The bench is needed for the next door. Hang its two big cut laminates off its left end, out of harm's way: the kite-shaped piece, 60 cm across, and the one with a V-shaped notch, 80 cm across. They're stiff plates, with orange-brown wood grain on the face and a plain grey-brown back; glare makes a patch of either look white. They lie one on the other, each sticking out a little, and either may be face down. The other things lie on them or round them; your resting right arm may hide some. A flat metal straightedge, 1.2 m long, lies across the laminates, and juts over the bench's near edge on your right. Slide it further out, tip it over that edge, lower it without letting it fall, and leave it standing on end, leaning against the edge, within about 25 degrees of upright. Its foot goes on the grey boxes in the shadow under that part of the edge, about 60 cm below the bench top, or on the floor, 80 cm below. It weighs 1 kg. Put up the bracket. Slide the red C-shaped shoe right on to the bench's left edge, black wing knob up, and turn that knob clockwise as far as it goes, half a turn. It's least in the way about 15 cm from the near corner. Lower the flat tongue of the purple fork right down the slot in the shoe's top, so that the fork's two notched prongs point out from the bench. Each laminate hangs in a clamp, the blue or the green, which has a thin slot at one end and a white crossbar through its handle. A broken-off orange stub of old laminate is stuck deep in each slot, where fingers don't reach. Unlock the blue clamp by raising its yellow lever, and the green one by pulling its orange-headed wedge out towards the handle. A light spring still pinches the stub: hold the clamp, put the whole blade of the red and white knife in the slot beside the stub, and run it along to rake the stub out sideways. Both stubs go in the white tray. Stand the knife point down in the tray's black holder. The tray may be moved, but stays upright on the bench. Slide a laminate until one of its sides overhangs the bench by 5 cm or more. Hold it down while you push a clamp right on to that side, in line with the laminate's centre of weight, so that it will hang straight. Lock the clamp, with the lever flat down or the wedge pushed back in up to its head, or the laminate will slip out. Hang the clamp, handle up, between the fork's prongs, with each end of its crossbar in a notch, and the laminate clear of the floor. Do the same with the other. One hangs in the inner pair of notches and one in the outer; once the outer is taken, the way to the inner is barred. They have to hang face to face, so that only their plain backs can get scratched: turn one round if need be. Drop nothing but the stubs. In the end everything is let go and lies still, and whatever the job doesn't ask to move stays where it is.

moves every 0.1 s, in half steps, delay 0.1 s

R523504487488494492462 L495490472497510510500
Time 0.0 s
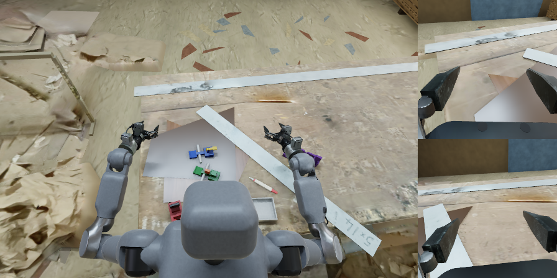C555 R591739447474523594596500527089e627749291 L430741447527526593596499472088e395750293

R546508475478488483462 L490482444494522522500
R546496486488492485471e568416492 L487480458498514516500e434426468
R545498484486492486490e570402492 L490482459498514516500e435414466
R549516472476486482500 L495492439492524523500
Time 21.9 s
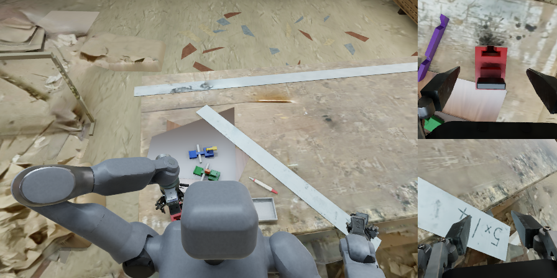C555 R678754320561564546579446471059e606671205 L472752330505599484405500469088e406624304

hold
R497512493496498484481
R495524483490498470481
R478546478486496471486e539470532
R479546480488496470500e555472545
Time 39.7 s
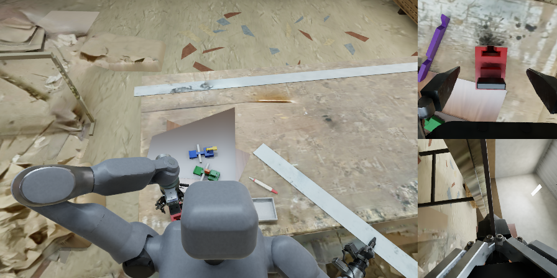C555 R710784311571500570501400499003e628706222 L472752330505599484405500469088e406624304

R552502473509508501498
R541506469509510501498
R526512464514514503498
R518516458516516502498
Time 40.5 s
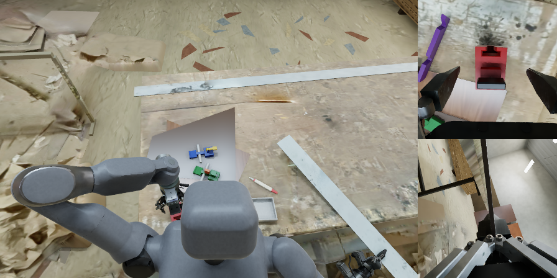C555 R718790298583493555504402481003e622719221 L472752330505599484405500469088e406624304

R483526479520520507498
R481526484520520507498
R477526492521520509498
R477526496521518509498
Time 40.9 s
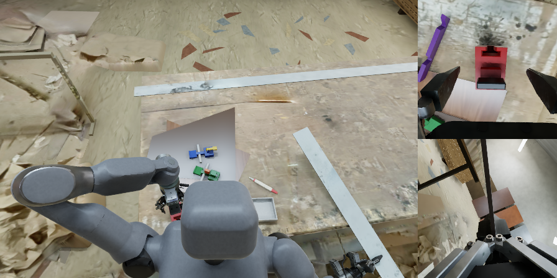C555 R714796294591492541506405468003e616728220 L472752330505599484405500469088e406624304

R475526503521518509498
R474526506522518511498
R474526510523516510498
R475524512523514510498e459552510
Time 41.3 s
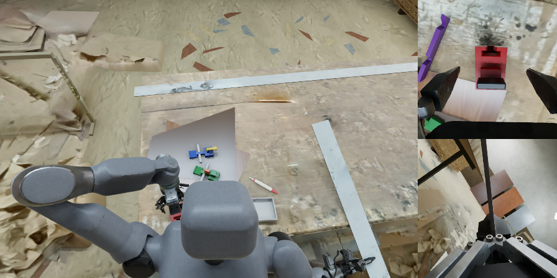C555 R709803293596494528508411455003e609737221 L472752330505599484405500469088e406624304

R479524517525512509498e458550513
R480524521527510509498
R484522524527508509498
R484522526527508509498
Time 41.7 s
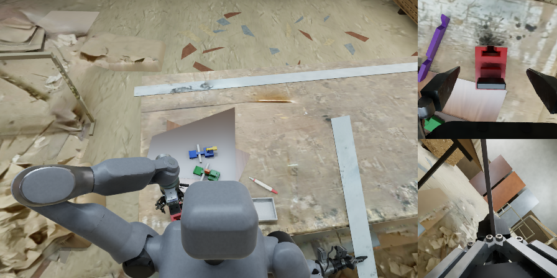C555 R705809295598498520510420441003e602746224 L472752330505599484405500469088e406624304

R488518530528506506498
R490514534528506506498
R493510537527504504498
R496508538529502503498
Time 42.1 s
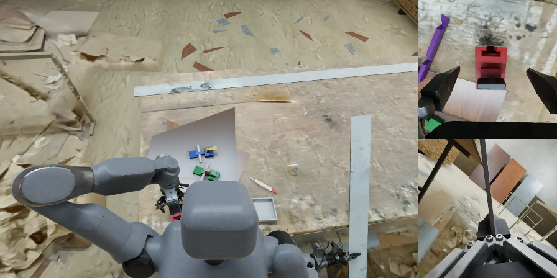C555 R702815300599501515512432427003e598752228 L472752330505599484405500469088e406624304

R498504539529500502498e482530526
R498502539527500502498e483528528
R500500539526500500498
R500498543528500500498
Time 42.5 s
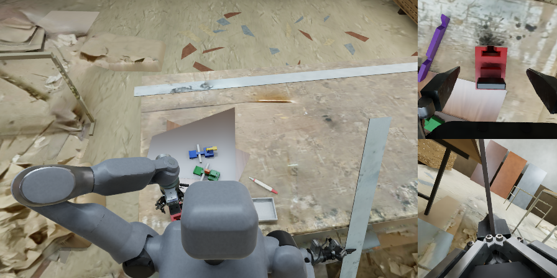C555 R701818306599501515513446417003e595758233 L472752330505599484405500469088e406624304

R499496541526500500498
R500494539524500501498
R502488538524498501498
R502484538523498499498
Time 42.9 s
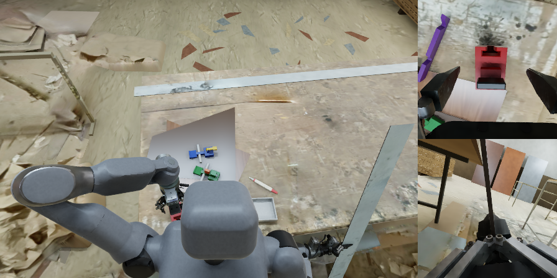C555 R700820312599501515514460409003e593761238 L472752330505599484405500469088e406624304

R501484536523500499498
R501486534522500500498
R501486525515500500498e511502513
R504486522513500499498e514500509
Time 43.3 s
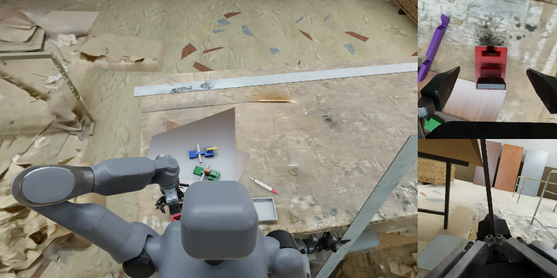C555 R699820316599501514514471405003e593763241 L472752330505599484405500469088e406624304

R503484525512498497498
R504484526514498497498
R504492522512498497498
R503498518510498498498
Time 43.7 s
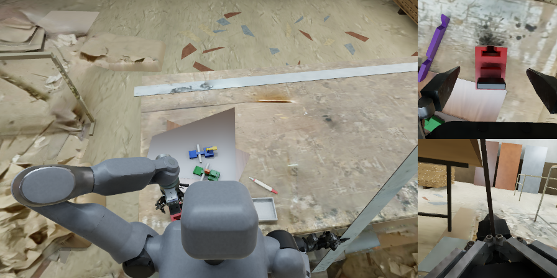C555 R699820319599500515514478404003e594764242 L472752330505599484405500469088e406624304

R501498514506498500498
R503494512
R503488514
R503488514
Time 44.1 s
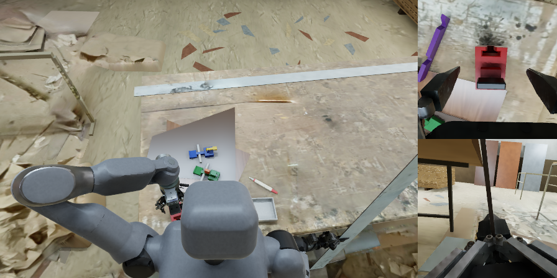C555 R699821319599501515514479403003e593764244 L472752330505599484405500469088e406624304

R503488512
R503486512
R503486514
R503486514
R503486512
R503486512
R503486514
R503486514
R503486512
R503486512
R503494512
R504500511
R503504512
R503502512506498498498
R503502512506498498498
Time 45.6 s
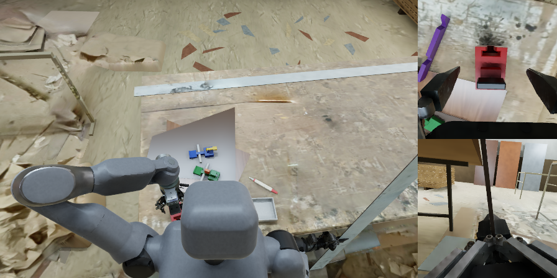C555 R699823319599501514514480403003e593765245 L472752330505599484405500469088e406624304

R503504512
R502506510
R500506511
R497506510
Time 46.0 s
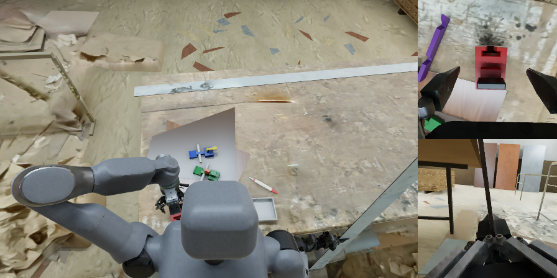C555 R700823319599499514514481403003e593766246 L472752330505599484405500469088e406625305

R496506510
R496506510
R496506510
R496506510
R497506510
R497506510
R496506510
R496506510
R496506510
R496506510
R496506510
R496506510500498500531 L502528495499500498492
R496506510500498500531 L506558489499502498492
R496504506501498502525 L502556478498502501493
R469502493501500502508 L500548478
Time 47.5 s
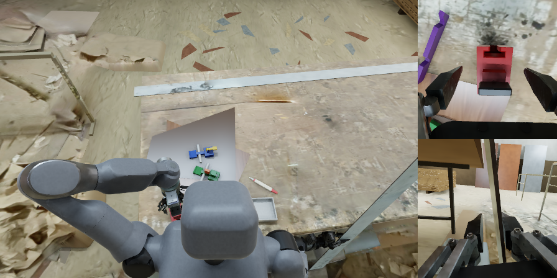C555 R700824321599499516515481403032e592766246 L473759330506599485405501469081e407626310

R441502487 L502548484
R446506489 L500538485
R444506490 L500536485
R437502487 L500540489
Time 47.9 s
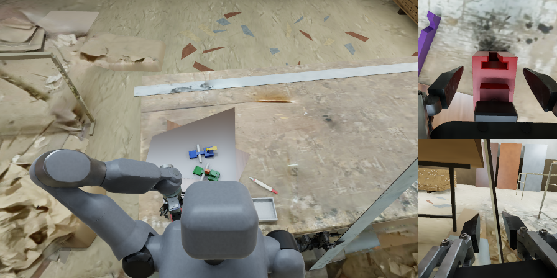C555 R690823319599498515515482403033e588766243 L474767329506599486405501469081e410628318

R444508490 L499532486
R449504479 L498514490
R442496469 L500502494
R455502475e492488475
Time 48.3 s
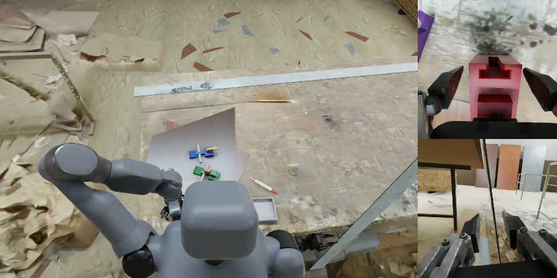C555 R678823316599499515515482403033e584765238 L474771327505599485405500469081e411630322

R479496459e502480467
R492482443
R490482422
R493492451
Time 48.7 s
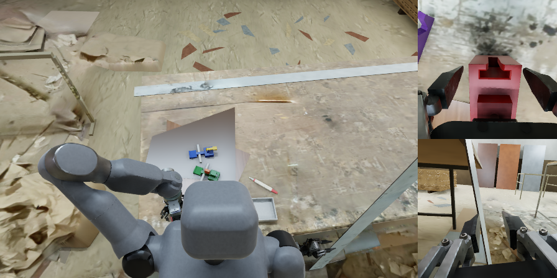C555 R675820306599499516515482403033e582760230 L474771327505599485405500469081e411630322

R494488453
R494476442
R493476429
R496462441
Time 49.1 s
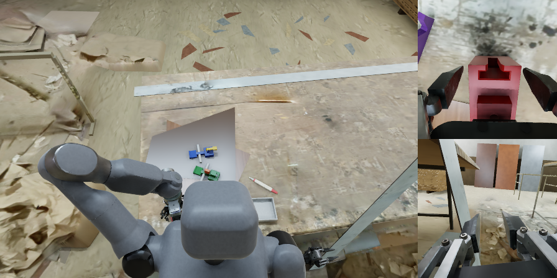C555 R673817296599499516515482403033e581754222 L474771327505599485405500469081e411630322

R499446453
R500452468
R503448480
R504436490
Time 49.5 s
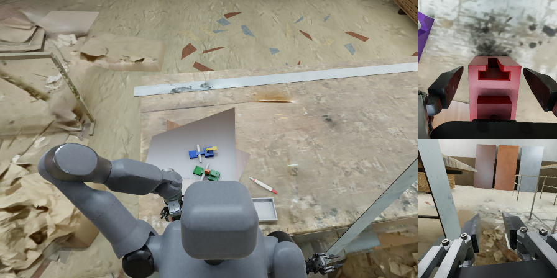C555 R673807290599499516515481403033e581745214 L474771327505599485405500469081e411630322

R508426493e518454469
R507426497e521454472
R508424499
R508424499
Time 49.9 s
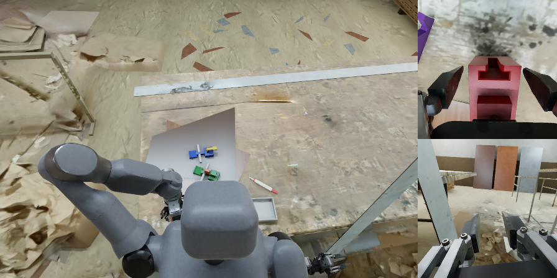C555 R675793289599499515515482403033e583738208 L474771327505599485405500469081e411630322

R506452498
R504452499
R506440498
R508428499
